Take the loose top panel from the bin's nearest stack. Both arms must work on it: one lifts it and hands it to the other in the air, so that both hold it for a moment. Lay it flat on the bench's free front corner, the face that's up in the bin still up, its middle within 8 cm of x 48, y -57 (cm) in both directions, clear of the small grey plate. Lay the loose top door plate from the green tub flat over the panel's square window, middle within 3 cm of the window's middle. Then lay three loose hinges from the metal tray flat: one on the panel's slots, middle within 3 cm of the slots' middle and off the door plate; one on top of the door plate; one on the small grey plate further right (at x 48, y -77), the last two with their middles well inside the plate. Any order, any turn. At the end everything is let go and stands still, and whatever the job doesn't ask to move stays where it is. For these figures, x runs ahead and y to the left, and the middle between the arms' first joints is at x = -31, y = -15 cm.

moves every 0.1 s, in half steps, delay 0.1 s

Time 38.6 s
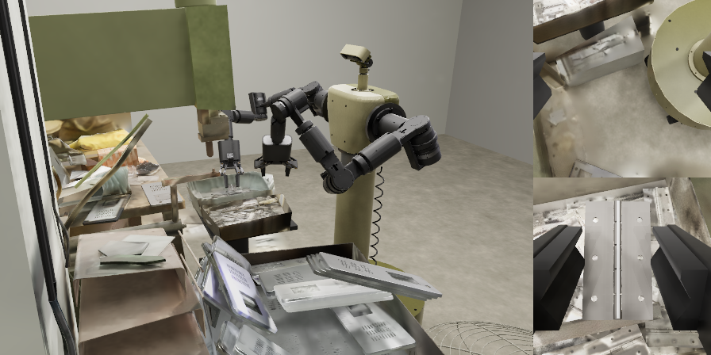C521 R460693735509583445401500484037e492635839 L506649648498580560600501502072e555628581

hold
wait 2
R487500500500506500490e499500497
R451502495502518501490e494502487
R405502493503534503490e488502474
R366502494502548505490e483502464
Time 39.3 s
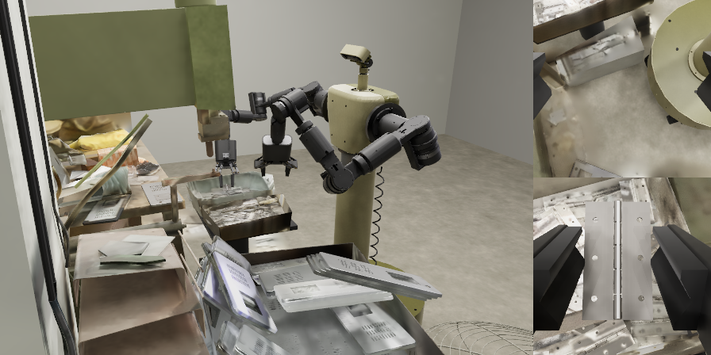C521 R452694736502584446400500495037e491635837 L506649648498580560600501502072e555628581

R338500501502560505490e479500452
R326498512501568503490e478498443
R322496523499572502490e477496434
R331496533499576502490e478492431
R347500541497576501490e481490429
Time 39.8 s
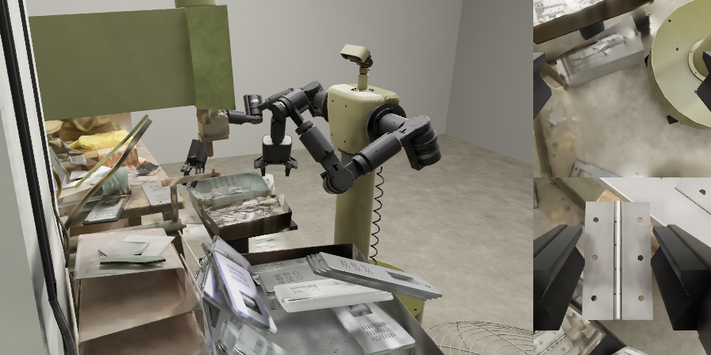C521 R407694740468584457417498556037e486635823 L506649648498580560600501502072e555628581

R371504545497570501490e485488431
R394510551497564501490e488486434
R418510545497556501490e490484439
R442514539498548499490e492484444
R460510528499538502490e495486454
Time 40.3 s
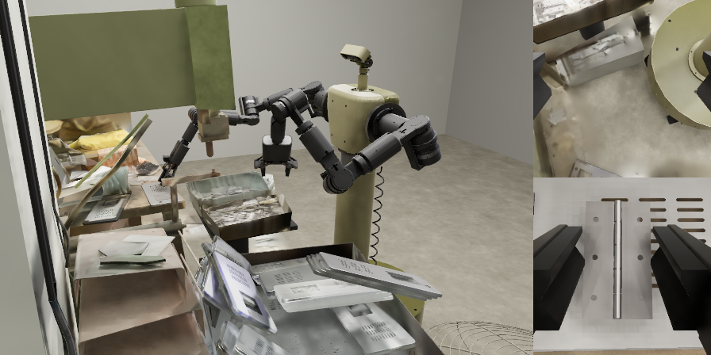C521 R377696753448583482466500594037e482631806 L506649648498580560600501502072e555628581

R475508521499526502490e497490467
R488506510500514500490e499494480
R497502503e500496489
hold
hold
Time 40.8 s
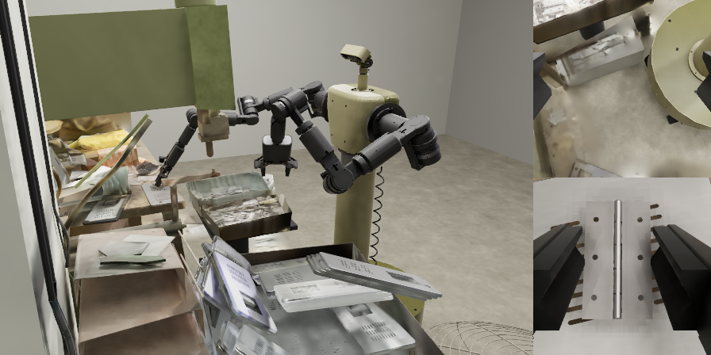C521 R372698757445583491483500599037e481629799 L506649648498580560600501502072e555628581

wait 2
R499512502
R499524502
R500514500500500500514
R501502498500500500514
R500500500500500500512
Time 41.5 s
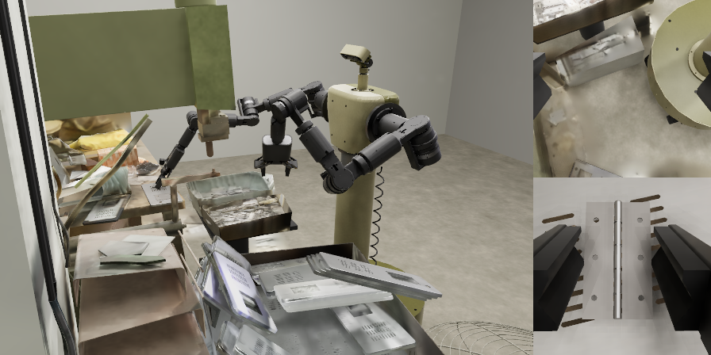C521 R372701757445583491483500599041e482630799 L506649648498580560600501502072e555628581

R500500500500500500505
hold
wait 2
R502484501
R504466499
R528448493500488500500
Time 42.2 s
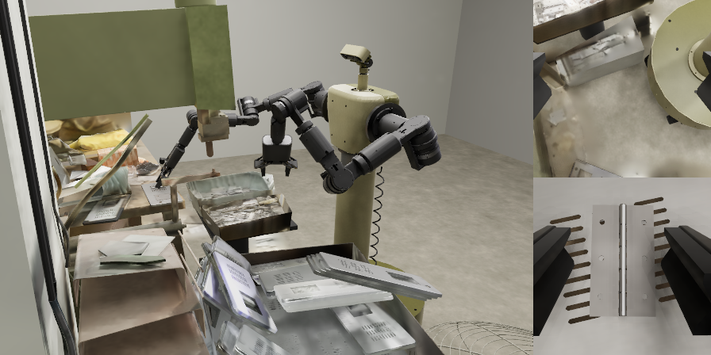C521 R373698757445583491483500599048e482630800 L506649648498580560600501502072e555628581

R552438487500476500500
R566436488502472501500
R577442487503470499500
R561454490501476498500
R543468494500484500500
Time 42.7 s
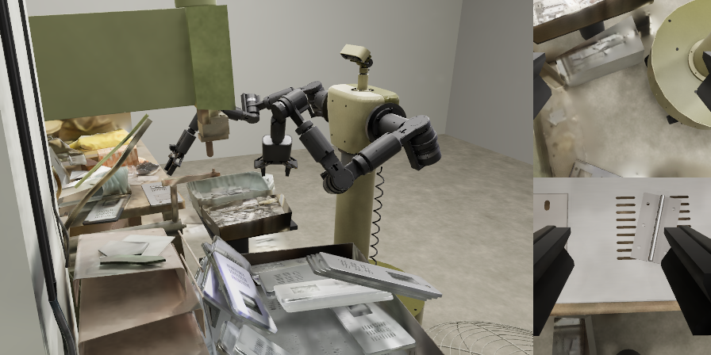C521 R387682752449583479461499592048e482631814 L506649648498580560600501502072e555628581

R523486495500492500500
R506498502
hold
hold
hold
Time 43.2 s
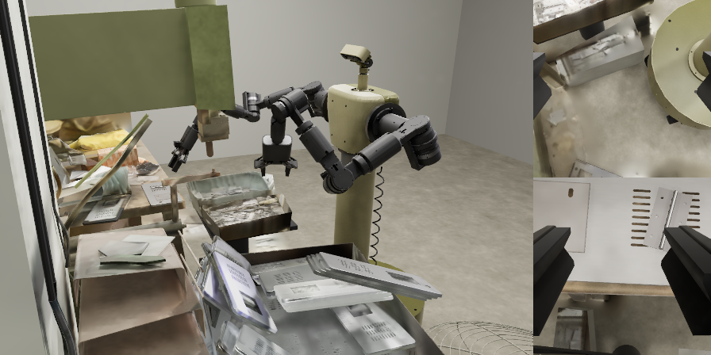C521 R392679752450583476457500590048e483631818 L506649648498580560600501502072e555628581

hold
R504504495502496501500e500500500
R515516486504486499500e503506503
R535532474508474501500e506512506
R554548462511464500500e509516512
R574564454513454498500e510518514
R595574447513446498500e513524517
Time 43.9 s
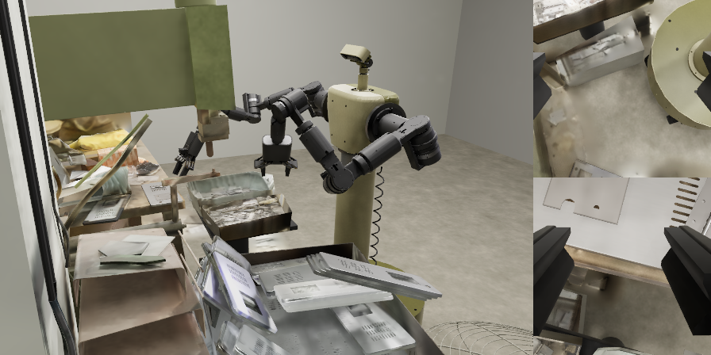C521 R401687745456585472436493577048e484633820 L506649648498580560600501502072e555628581

R614582448513440498500e516526521
R633588450512434496500e517526523
R651590452508432494500e517526523
R665586460505432493500e519524524
R677580470503432491500e519524524
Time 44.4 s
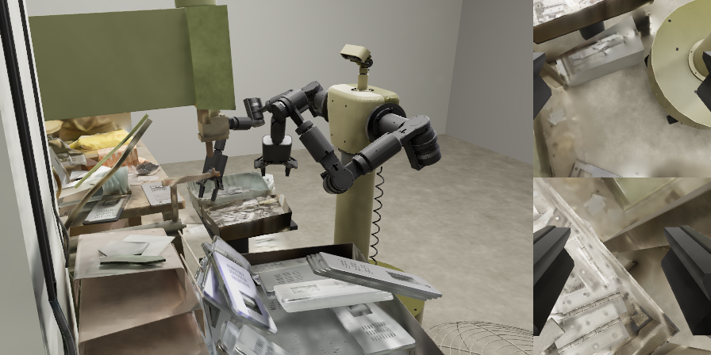C521 R436710731480590460403489524048e489640826 L506649648498580560600501502072e555628581

R677568481500438489500e520522522
R672558488498442489500e520518522
R663546495495448490500e517516519
R646530501493456489500e516514521
R619522507493466489500e514510515
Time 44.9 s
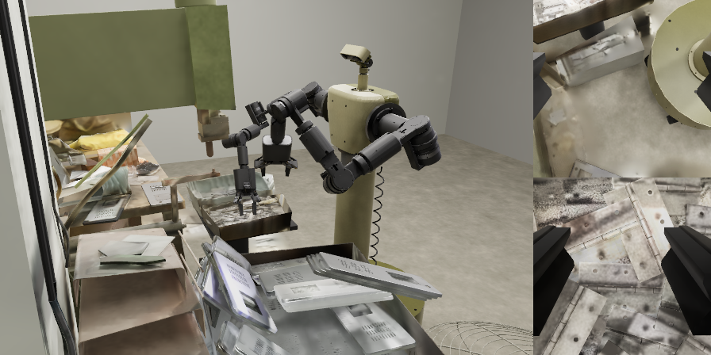C521 R483726727512589456406497467048e493645831 L506649648498580560600501502072e555628581

R588514504494476492500e509508512
R550506503498486495500e504504506
R516502502e501502503
hold
hold
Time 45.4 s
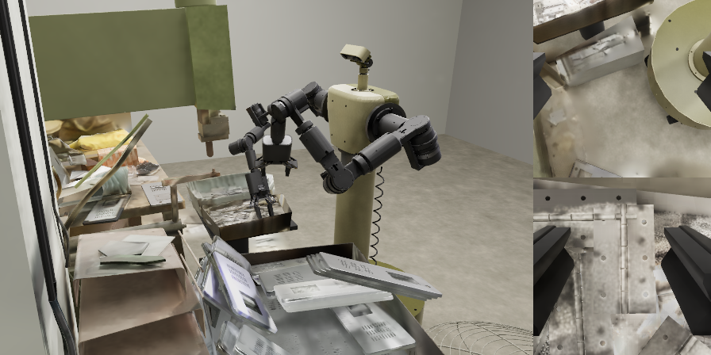C521 R498728728524587456412500453048e495646833 L506649648498580560600501502072e555628581

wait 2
R500502500
R501504498
R499504497
R498504499
R498504499
R499504497
R499504497
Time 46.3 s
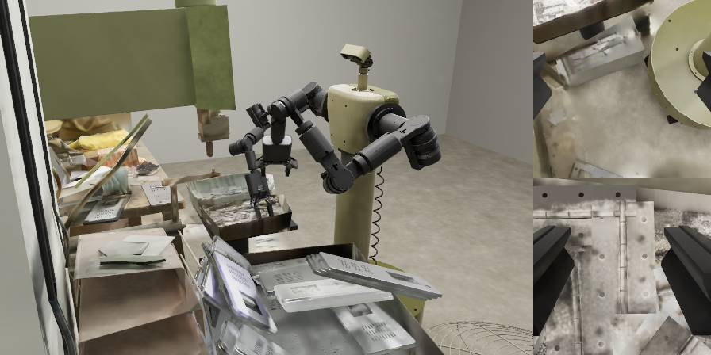C521 R498729728524587456412500453048e495647833 L506649648498580560600501502072e555628581

R498504499
R498504499
R499504497
R499506497
R500506500
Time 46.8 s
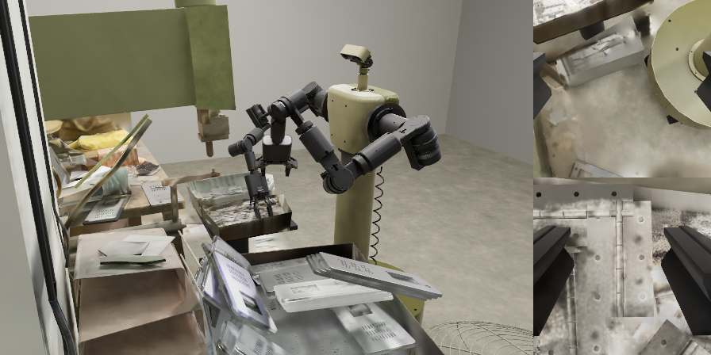C521 R498730727524587456412500453048e495647832 L506649648498580560600501502072e555628581

R500506500
R500502500
R500502500
R500504500
R500506500
hold
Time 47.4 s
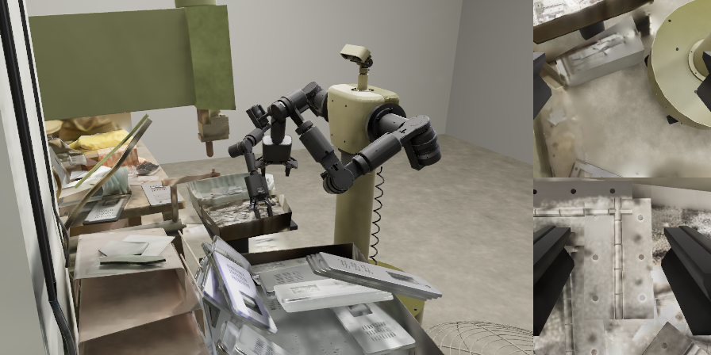C521 R498731727524587456412500453048e496648832 L506649648498580560600501502072e555628581

hold
hold
hold
R500498500
R501496503
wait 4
R500498500500500500478
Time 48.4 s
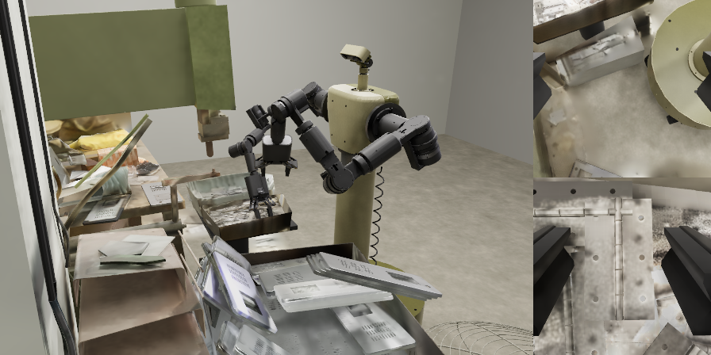C521 R498731727524587456412500453048e496648832 L506649648498580560600501502072e555628581

R500496500500500500478
R498486499500500500485
R500474500500500500490
R496454499500502500490
R492438499500504500490
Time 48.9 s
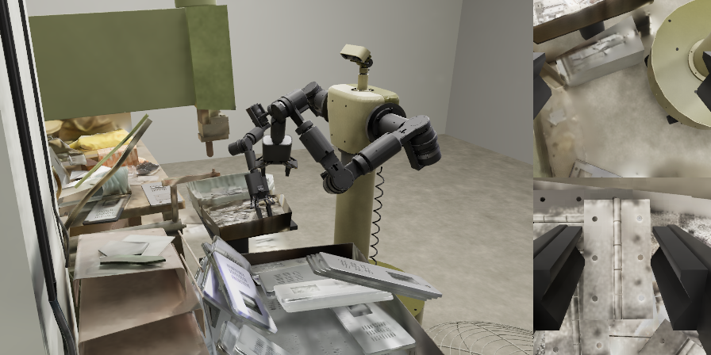C521 R498727727524587456412500453036e495646833 L506649648498580560600501502072e555628581

R468438499499510502490
R449444501500518500490
R455458501500516500490
R468474501499512502490
R483488500500506500490
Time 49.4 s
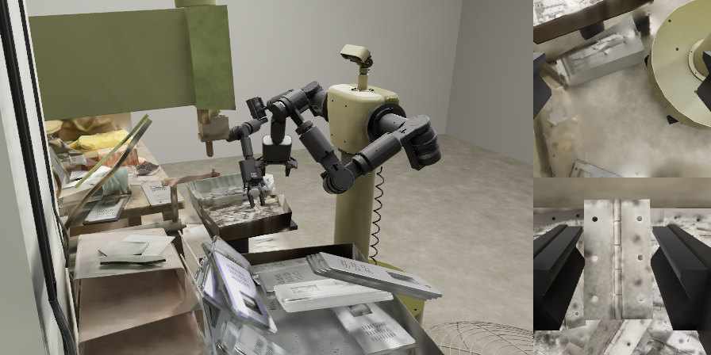C521 R489713727518587454407500464036e492640834 L506649648498580560600501502072e555628581

R496496501
hold
hold
hold
R487498495499504502490e499500497
R445494482500514506490e494502487
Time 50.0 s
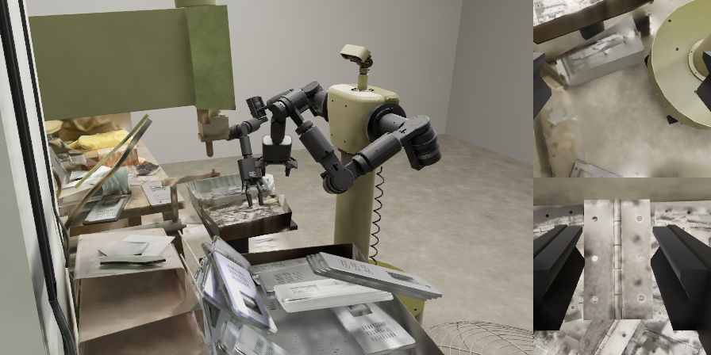C521 R487713727517587454406500466037e492639834 L506649648498580560600501502072e555628581

R392488470500526513490e489502471
R346478462498538516490e484502460
R311464460496548518490e483502447
R291450467494558517490e480500438
R285440478493564514490e481496429
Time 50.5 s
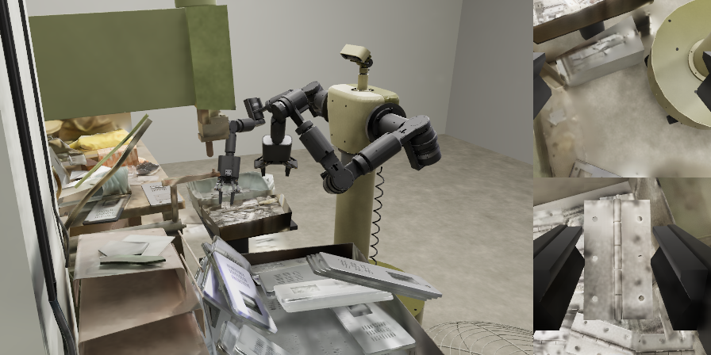C521 R449706719489587451401488501037e488639824 L506649648498580560600501502072e555628581

R290438493490568511490e481492423
R308440508489570507490e484490420
R334452523489570500490e485486416
R366470530489568496490e491482418
R399486532490562492490e494478421
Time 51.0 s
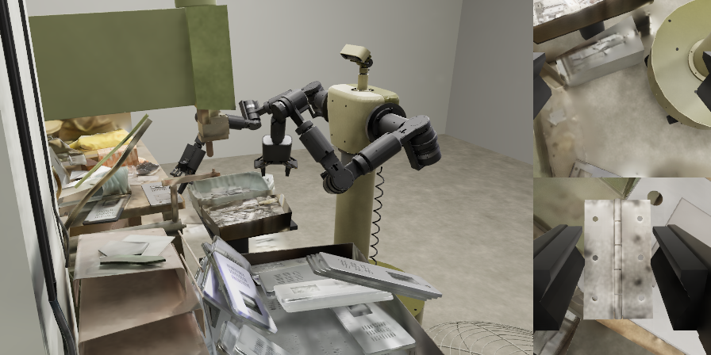C521 R397692722454581464424486564037e484637804 L506649648498580560600501502072e555628581

R432502531491554488490e497476427
R462514523492546487490e500478434
R483522517494538487490e503480444
R497524509498530489490e504482453
R503520503499520491490e503482463
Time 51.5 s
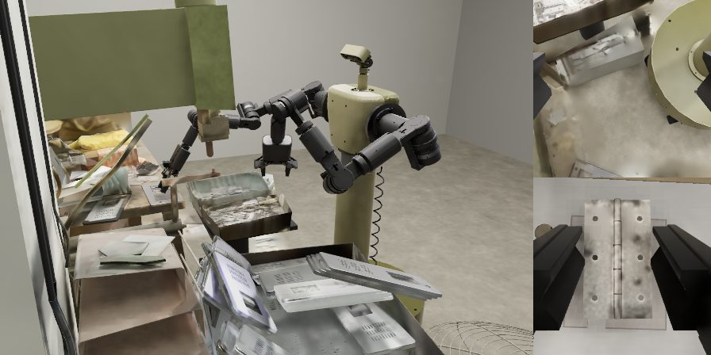C521 R383695729451585481461498592037e484631787 L506649648498580560600501502072e555628581

R504510499499510496490e503490480
R502504501e501496492
hold
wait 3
R500510500
R500520500
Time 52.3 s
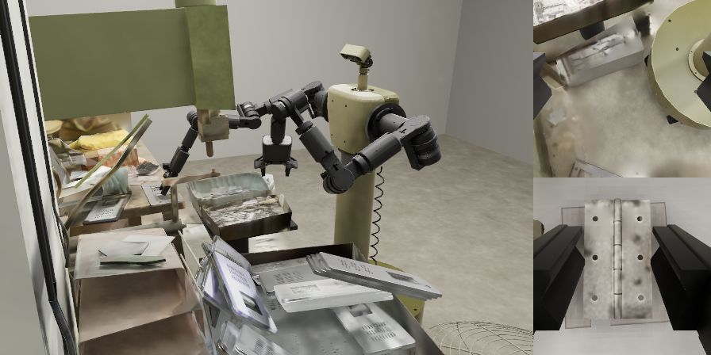C521 R384698730452586484467500594037e484630783 L506649648498580560600501502072e555628581

R500514500500500500514
R500504500500500500514
R501500498500500500512
R500500500501500498505
hold
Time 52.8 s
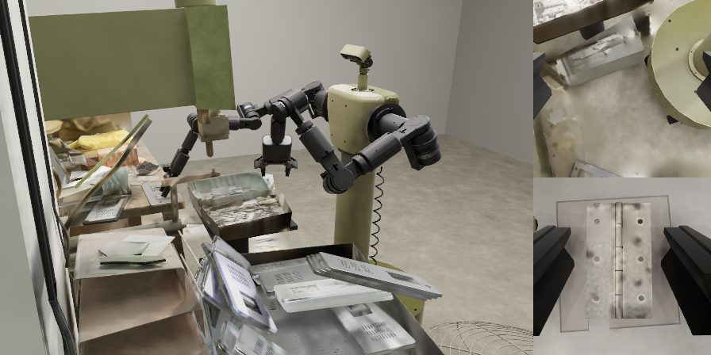C521 R384700730452586484467500595048e484630782 L506649648498580560600501502072e555628581

hold
hold
R502486501
R502472501
R523454502497492501500
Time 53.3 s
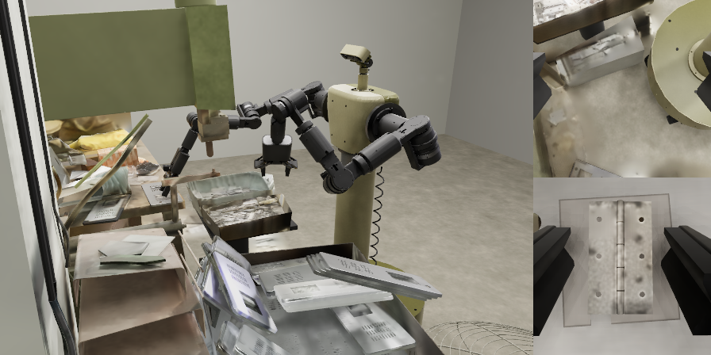C521 R384698729453587484467500594048e484630783 L506649648498580560600501502072e555628581

R544442503497484503500
R561444509497476503500
R571448510497472503500
R572450511495472502500
R571448509494472504500
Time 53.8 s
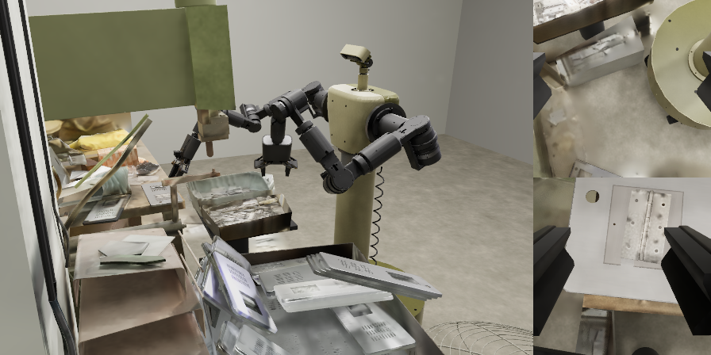C521 R398682730454584471449502586048e484638798 L506649648498580560600501502072e555628581

R554460509497480503500
R534474506497486501500
R515486501499492502500
R501496503
hold
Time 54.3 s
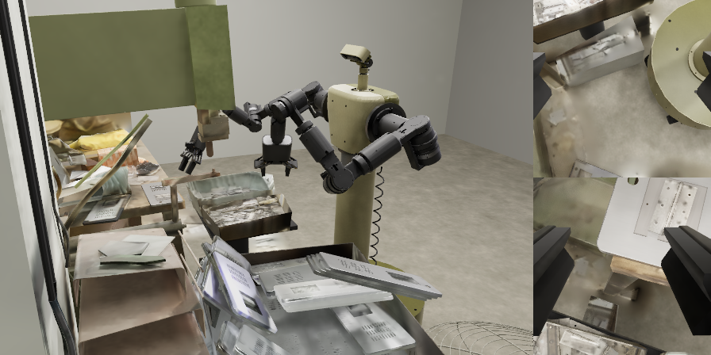C521 R409675731457582463437503578048e485641809 L506649648498580560600501502072e555628581

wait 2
R500510500e502506505
R509538503501490504500e513524524
R526574509502478507500e530546553
R550606514501472509500e546560574
R578624513500464511500e562564593
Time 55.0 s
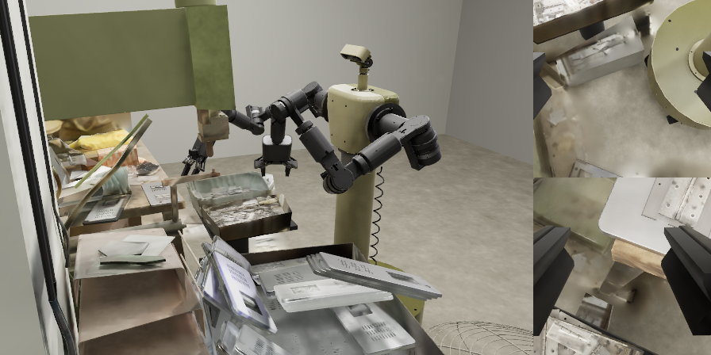C521 R413686732458581458428499570048e490647817 L506649648498580560600501502072e555628581

R614636515499460508500e575556604
R647632517498458506500e586544610
R673618515496458501500e589526606
R686596516492462497500e586508599
R681572516491468497500e576494589
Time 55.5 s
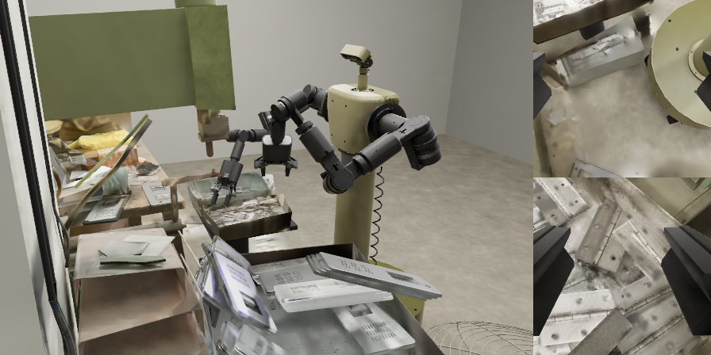C521 R450718734473577442407495537048e510658843 L506649648498580560600501502072e555628581

R662548516491474495500e562484571
R628528512492482493500e544484550
R571514509496490494500e524488528
R522504504e507494509
hold
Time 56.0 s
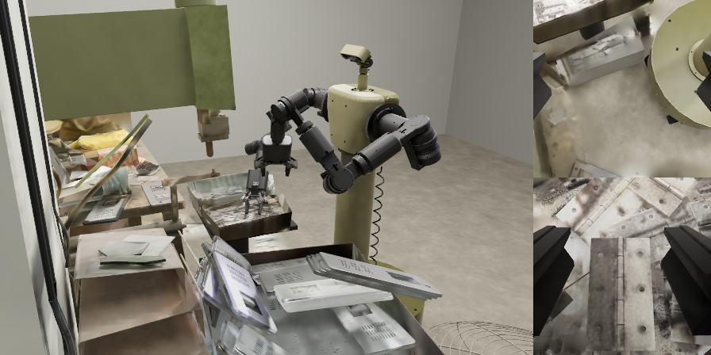C521 R483728737488573433402501518048e524656858 L506649648498580560600501502072e555628581

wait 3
R497502501
R497504501
R500504500
R500506500
R498506499
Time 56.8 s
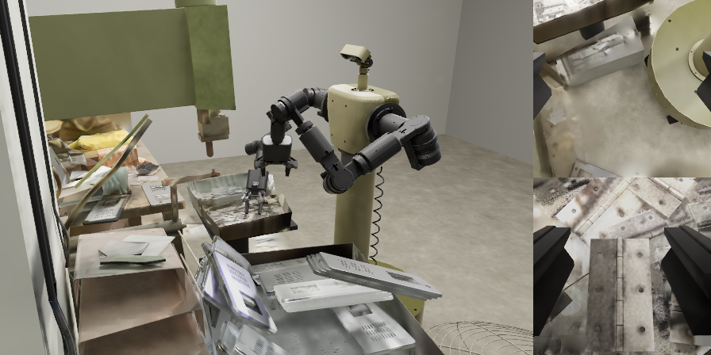C521 R483728737488573433402500518048e523656858 L506649648498580560600501502072e555628581

R498504499
R499504502e492490504
R497506501e490488503
R497506501
hold
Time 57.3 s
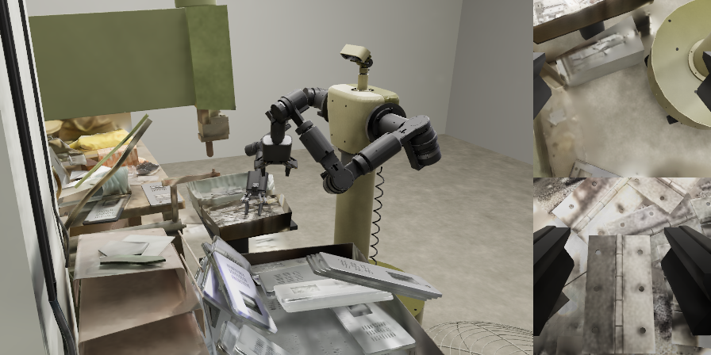C521 R483729737488573433402500518048e523655858 L506649648498580560600501502072e555628581

R500504500
R498506499
R498504499
hold
R500504500e492490504
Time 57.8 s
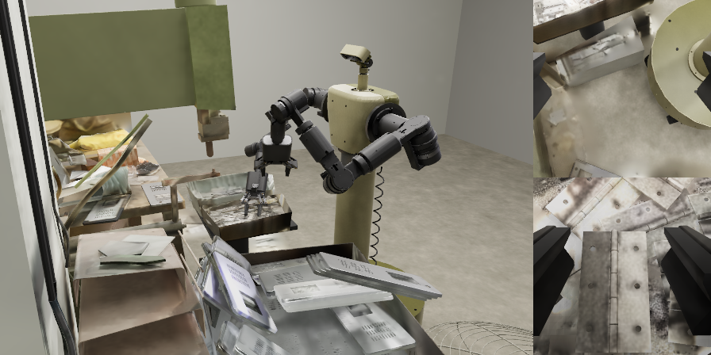C521 R482730737487573433402500518048e523655858 L506649648498580560600501502072e555628581

R500506500e492488504
R500504500
R497504501
R499504502
R500500500
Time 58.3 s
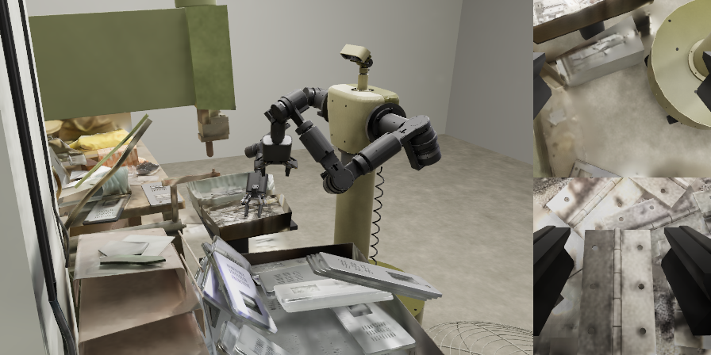C521 R483731737488573433402500518048e522654858 L506649648498580560600501502072e555628581

hold
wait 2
R500500500500500500478
R500498500500500500478
R500480500500500500484
R499464502500500500490
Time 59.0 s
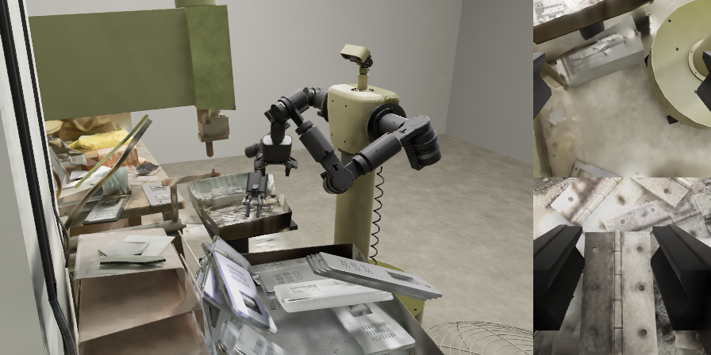C521 R483730737488573433402501518036e521653859 L506649648498580560600501502072e555628581

R490444505499504502490
R478428507499508502490
R453430519499518502490e478448520
R430438528499528502490e480448520
R443454524501522504490
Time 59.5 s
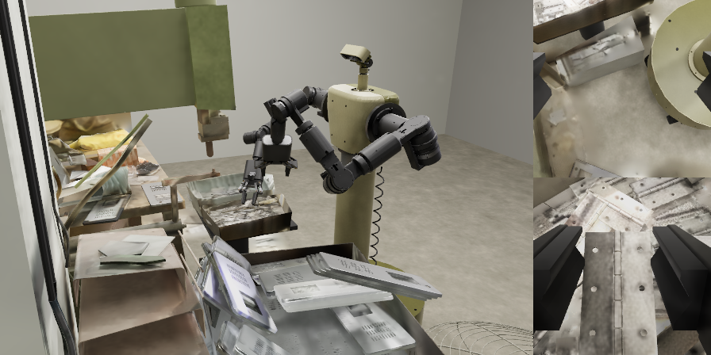C521 R476714740480573434405501530037e517645862 L506649648498580560600501502072e555628581

R458466517501514504490
R478482509499508502490
R493494502
hold
hold
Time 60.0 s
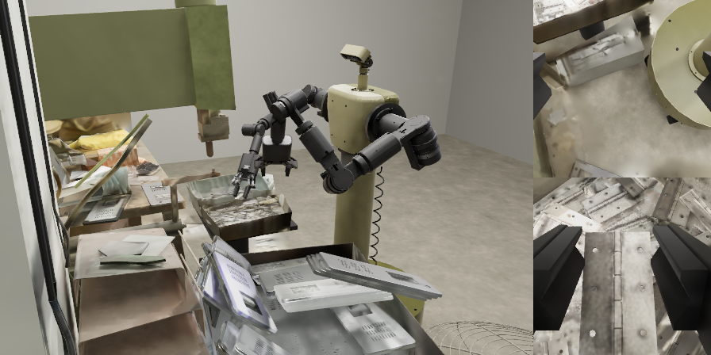C521 R468709743473572436408499539037e514637864 L506649648498580560600501502072e555628581

hold
R487498500499502502490e499502497
R453494502500506506490e494506492
R405486504500514513490e488512485
R363474508498522518490e483518477
R329462515497526520490e477524468
